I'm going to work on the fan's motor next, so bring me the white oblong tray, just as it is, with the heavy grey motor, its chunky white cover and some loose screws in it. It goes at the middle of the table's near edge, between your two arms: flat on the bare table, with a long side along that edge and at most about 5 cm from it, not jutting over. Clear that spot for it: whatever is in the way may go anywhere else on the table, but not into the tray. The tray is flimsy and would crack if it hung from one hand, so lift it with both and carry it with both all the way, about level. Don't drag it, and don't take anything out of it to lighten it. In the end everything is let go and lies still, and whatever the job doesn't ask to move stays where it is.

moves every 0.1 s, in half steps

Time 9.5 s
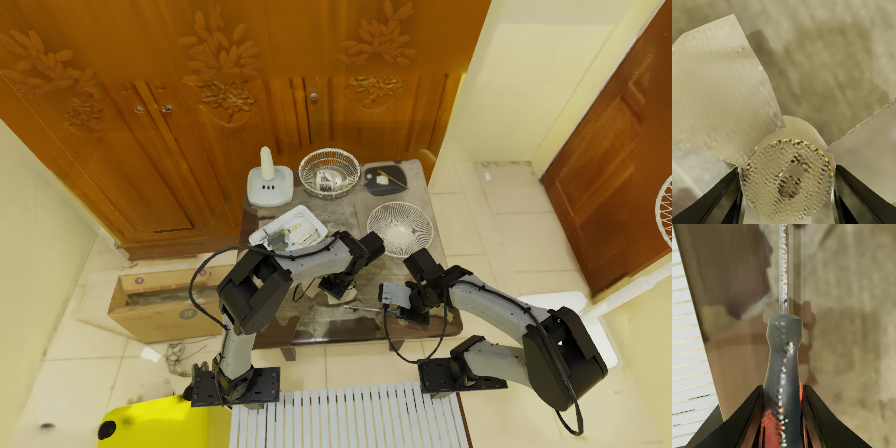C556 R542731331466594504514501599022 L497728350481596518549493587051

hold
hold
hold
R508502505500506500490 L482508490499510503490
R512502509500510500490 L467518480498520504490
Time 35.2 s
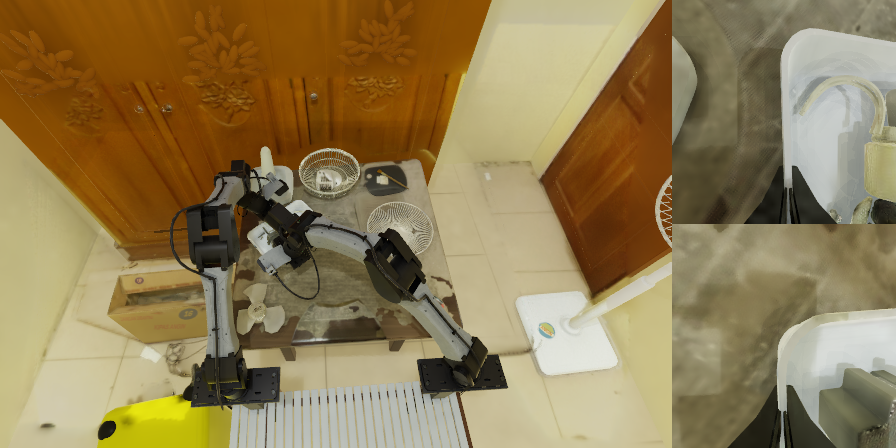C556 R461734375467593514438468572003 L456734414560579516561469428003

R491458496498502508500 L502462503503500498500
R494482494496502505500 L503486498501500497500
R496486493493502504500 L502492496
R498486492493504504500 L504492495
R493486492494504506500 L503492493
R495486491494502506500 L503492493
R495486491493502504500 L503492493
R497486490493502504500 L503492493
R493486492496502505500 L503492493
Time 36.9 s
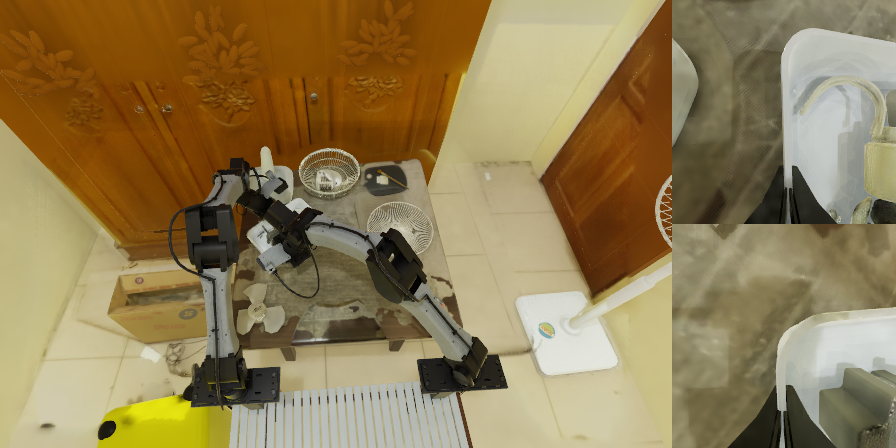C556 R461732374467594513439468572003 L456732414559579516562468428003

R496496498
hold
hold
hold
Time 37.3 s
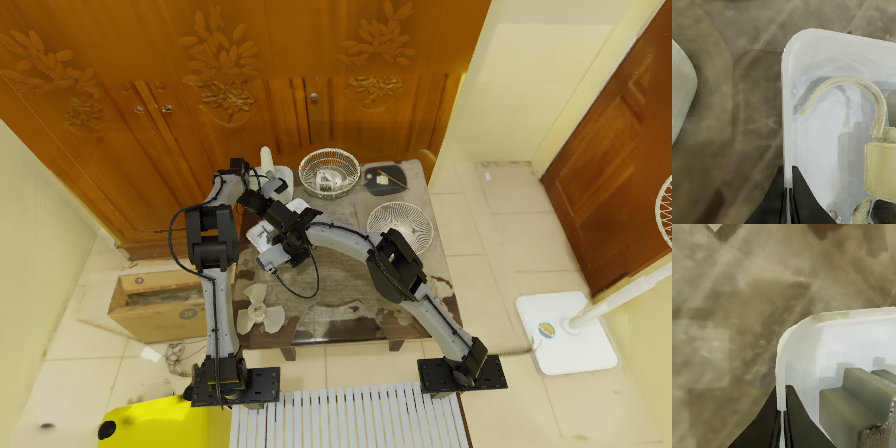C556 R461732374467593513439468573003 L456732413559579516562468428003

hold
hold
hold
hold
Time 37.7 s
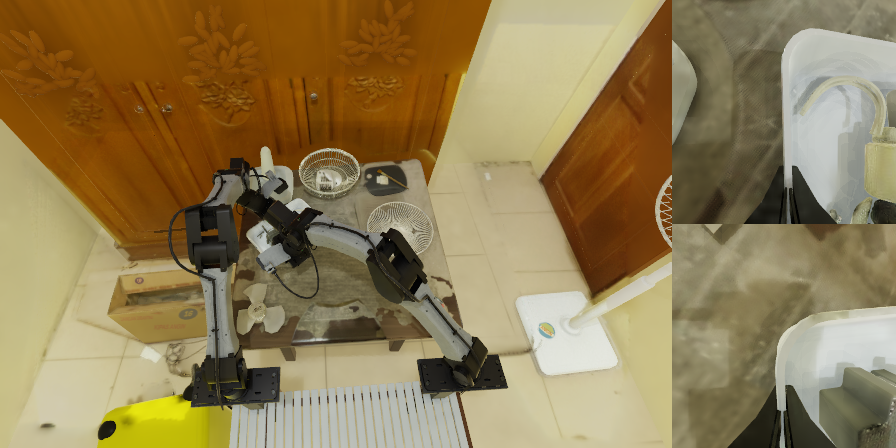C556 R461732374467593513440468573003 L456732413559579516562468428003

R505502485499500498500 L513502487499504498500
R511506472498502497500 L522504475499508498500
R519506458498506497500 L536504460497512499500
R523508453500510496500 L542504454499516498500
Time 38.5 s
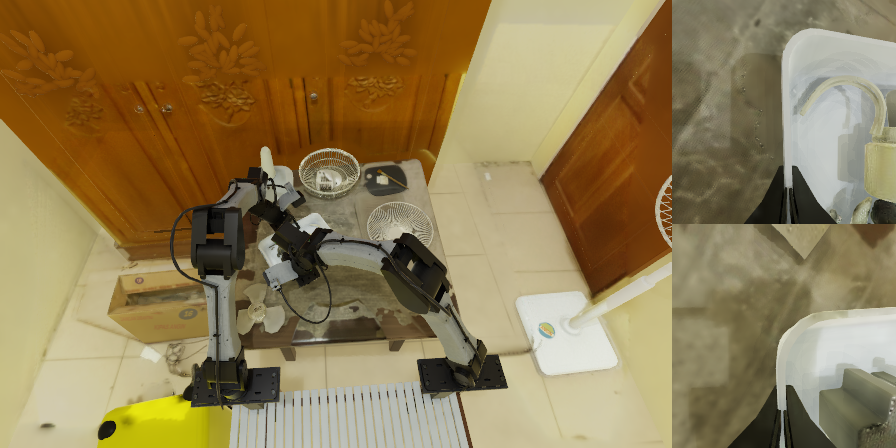C556 R469731359467593516452469582003 L471731398562578506548468419003

R549514426502528492500 L582508416498528497500
R550516428503528493500 L581510414499528498500
R551516430503528493500 L580510412497528499500
R551516430503528493500 L578510412498526501500
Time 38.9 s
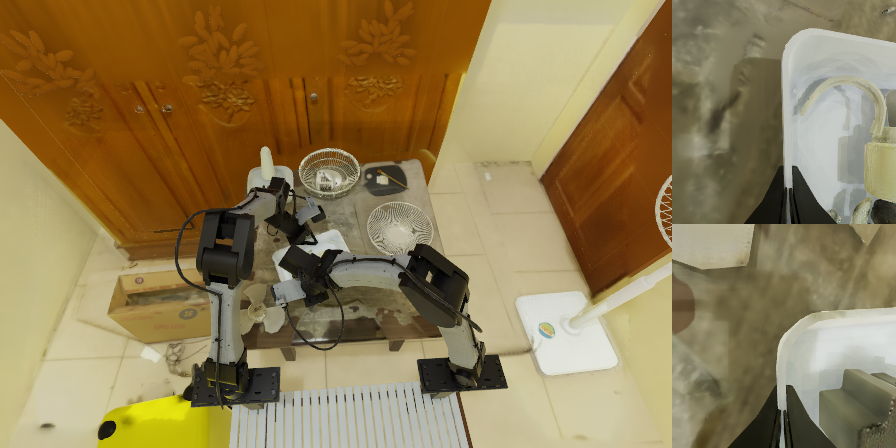C556 R477731346470593521465469588003 L486731385563578496534467412003

R550516432502526492500 L575512411497526499500
R551518434502528492500 L575514411496524500500
R554518438503528493500 L572514410495524503500
R554518438503528493500 L572516410496524505500
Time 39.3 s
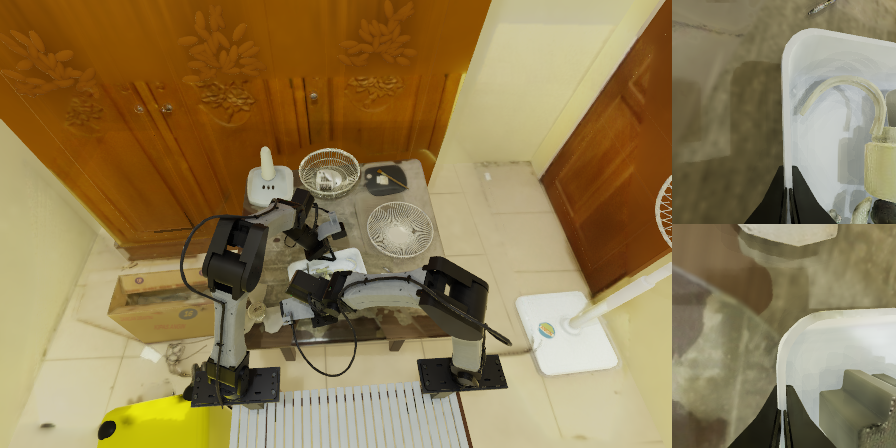C556 R485731334474593525479469593003 L500731370562577486519467408003

R550522444503526493500 L563518415496522505500
R549526450505524492500 L558524421496520505500
R543532463505520492500 L542540433492514507500
R536536471505516492500 L530554440491512508500
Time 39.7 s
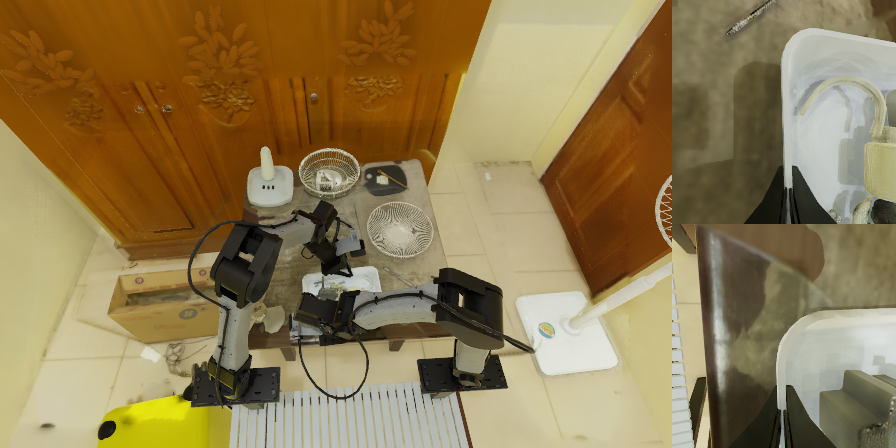C556 R491733324477593528491470595003 L511732359560577478507468406003

R530546487504510488500 L512556458491506508500
R527554495503506486500 L501556471489502509500
R522550501503502486500 L493554481490498511500
R520548502502500485500 L489554486489498509500
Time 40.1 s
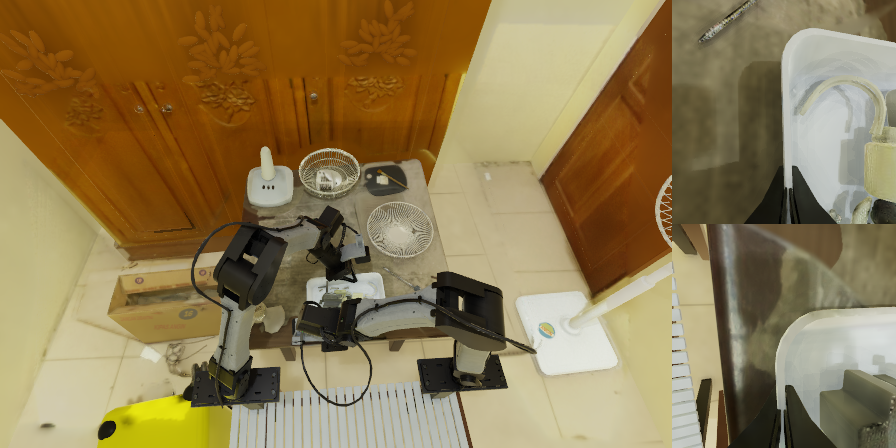C556 R492735322478593529495469595003 L513734356560577478504469405003

R508532509503500489500 L491542496492496510500
R495518515501500495500 L493530511495496508500
R496518512501498495500 L493530511495496508500
R495518510500498493500 L493530509495496508500
R495518510500498493500 L495530508495496508500
R495518510501498495500 L493530509495496508500
R495518510501498495521 L493530509495496508524
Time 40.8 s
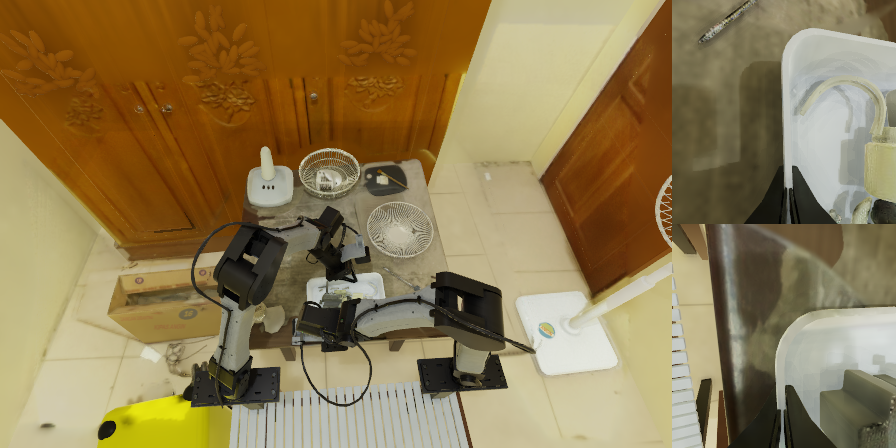C556 R492736322478593529496470595007 L514733356561576477504468405008

R495518510500498493521 L493530509495496508524
R496510512505496492512 L488540507501498513513
R494496517511494496500 L475558501503502521500
R496492516512494497500 L472560500503502521500
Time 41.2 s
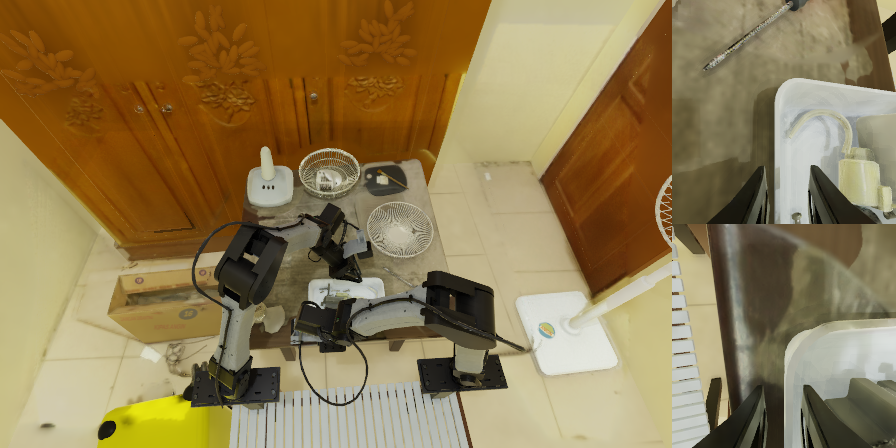C556 R492739322479594526496473596023 L516731357565572475504464407025

R501494513510494497500 L472554503505502520500
R500496512510496497500 L476538503509502518500
R501498509506498499500 L481526504508502514500
R501500506 L484520500506502510500
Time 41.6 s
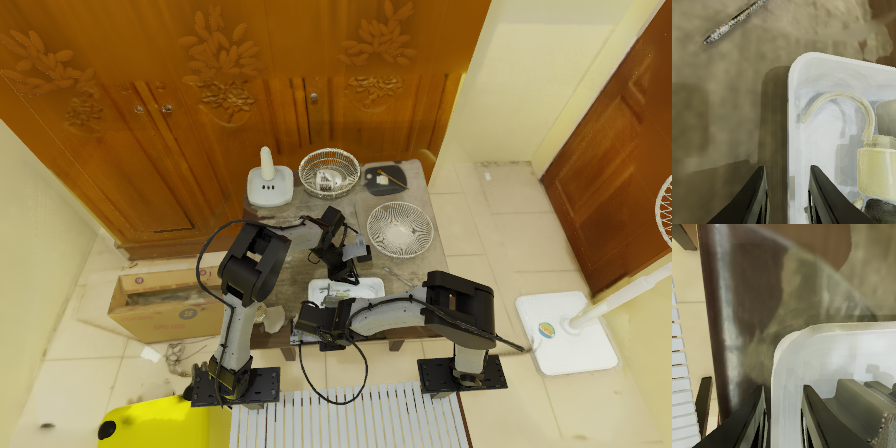C556 R491738323480594529494469595023 L514736357560576476505466406025

L488516500502500508500
L492510498
L497506499
hold
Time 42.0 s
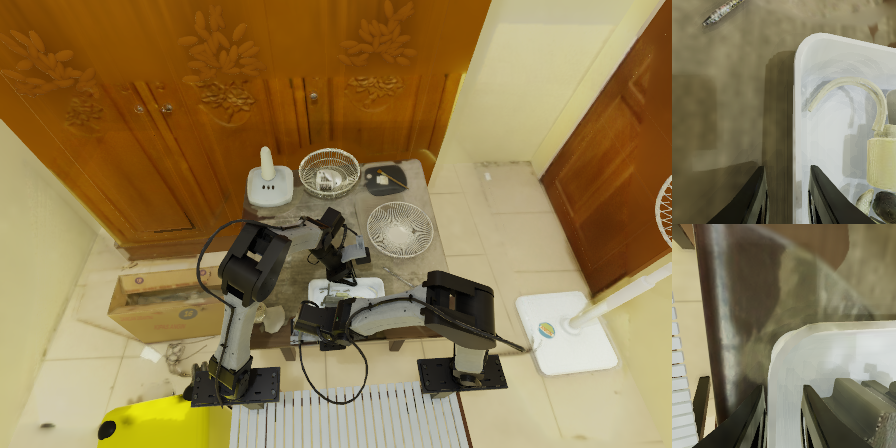C556 R492738323480593529494469595023 L513737357558578477506468406025

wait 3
R502500492499500498500 L501490497
R502500485 L501482497501500497500
R494478483501500502500 L505466504502500496500
R485456483504500507500 L509450511506500494500
R481434476503500510507 L505426525509500495507
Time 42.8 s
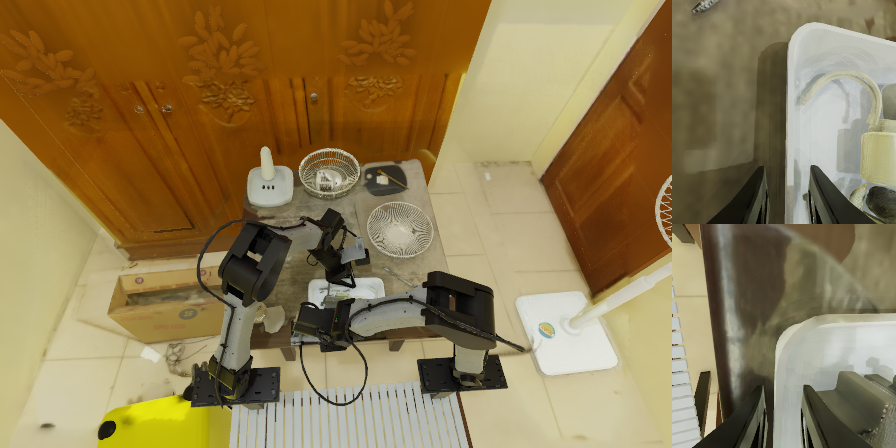C556 R492737322482594530493469595024 L512737355556579474507465407027

R481416472502500511507 L505404539512498493507
R485394467501502513500 L507376554517498490500
R483378464502502515500 L505362560519498489500
R491390466500502512500 L511374549514500489500
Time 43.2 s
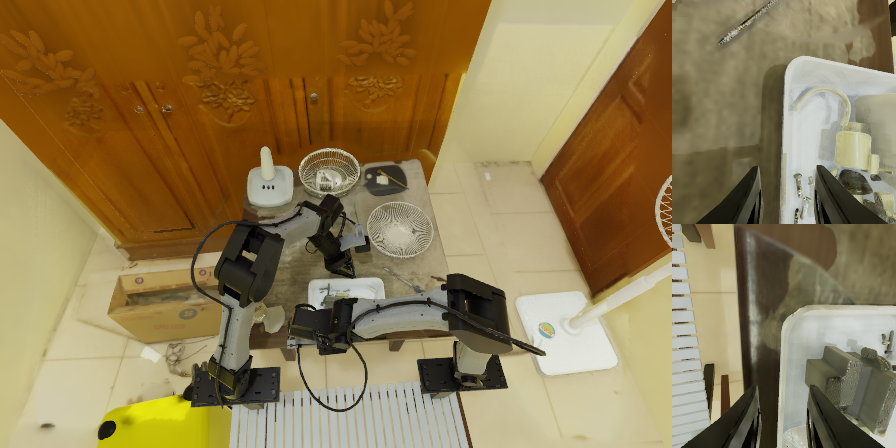C556 R492725318483594529492469595029 L511725360556579474508464407032

R496408470500502507500 L513392537509502492500
R500430477500502507500 L512412528509502492500
R495442480501502509500 L509428527509502492500
R493452485502502511500 L508450521508502493500
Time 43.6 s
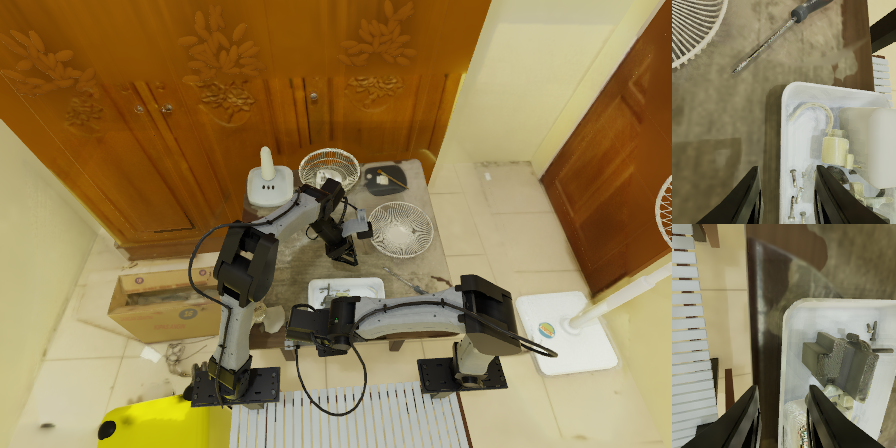C556 R492717315485594529492469595029 L512715363556579475507465407032

R493460488502502511500 L506464517508500493500
R497466490502502511500 L504476514506500494500
R497468490501500509500 L504478511506500494500
R497468490501500509500 L504478511506500494500
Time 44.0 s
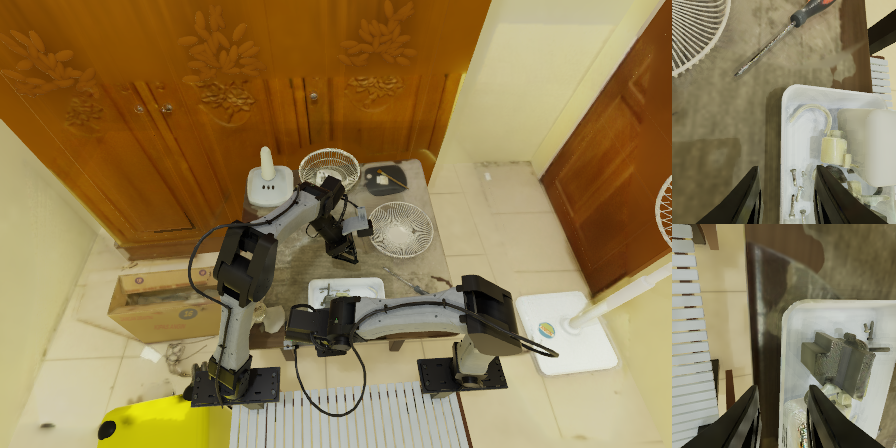C556 R492716315484594530493469595029 L512714363556579475507466406032

R497470490501500509500 L504478511504500495500
R493474492501500509500 L503480510504500495500
R498486497 L503484505
R502496499 L503492501
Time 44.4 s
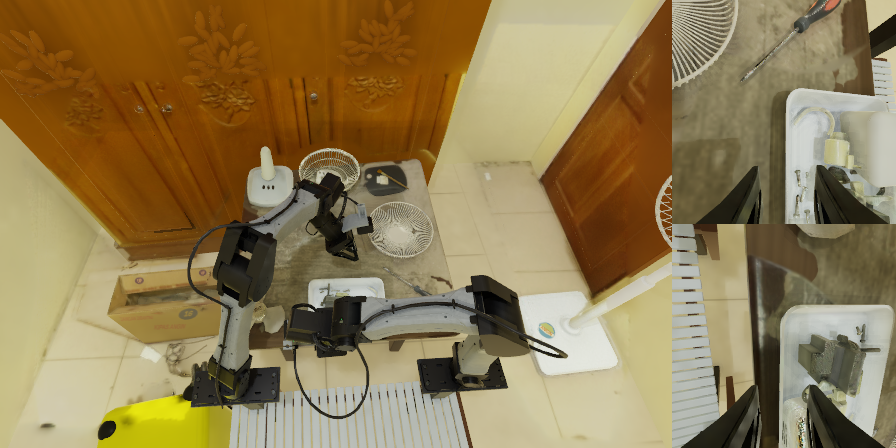C556 R491713314480593530494468595029 L513712365557578477506467406032

L502492499
L502494499
L500494500
L500496500
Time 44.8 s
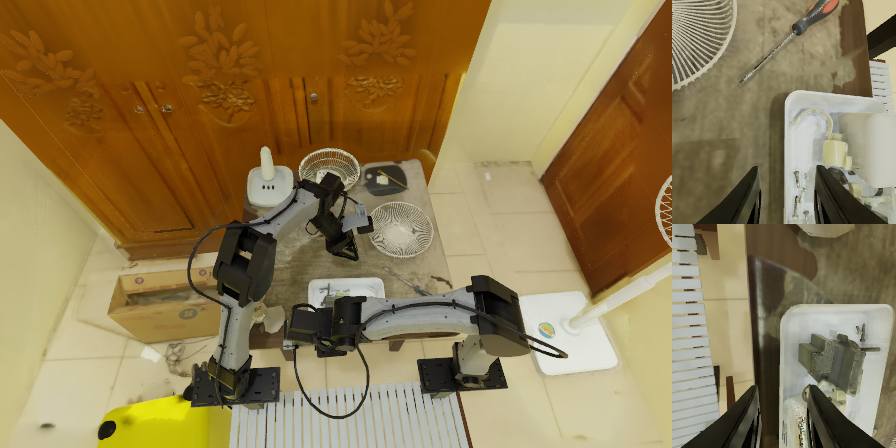C556 R492712314480593530494468595029 L513711365558578476506467406032

hold
hold
hold
hold
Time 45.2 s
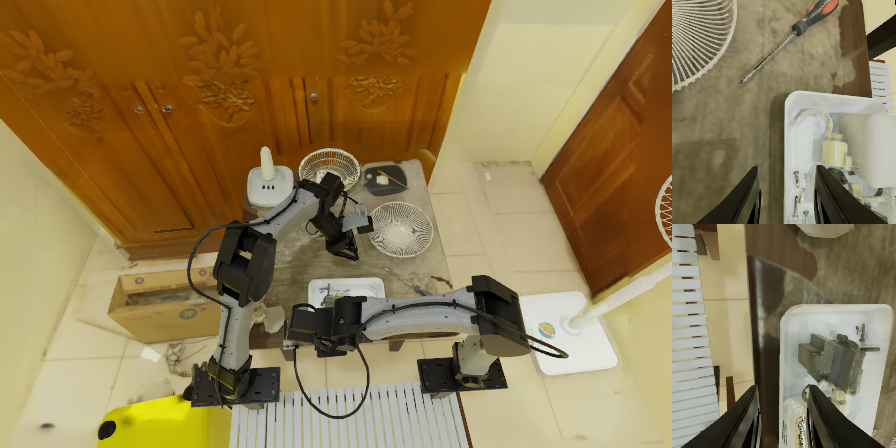C556 R492712314480593530495468595029 L513711365558578476506467406032

hold
hold
hold
hold
